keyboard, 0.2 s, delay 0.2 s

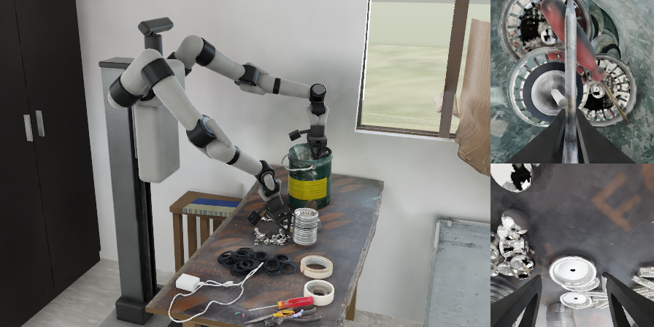R 140 900 1801, 35 93 12, -34 0 94, 55. L 278 724 2055, -2 100 0, -3 0 100, 9. Camera 924, 0 34 94, 100 0 0

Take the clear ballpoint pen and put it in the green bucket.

R> z2 L> s1 x9
